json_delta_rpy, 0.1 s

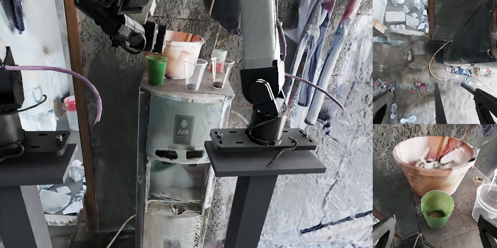R 339 -12 143, 86 -38 -35, -41 -91 -1, 89. L 277 271 300, 47 -2 -88, 0 -100 2, 90. Camera -412 0 279, 87 -16 -46, -15 -99 7

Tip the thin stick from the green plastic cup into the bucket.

{"right": {"position": {"x": 0.3, "y": 0.0, "z": 0.8}}}
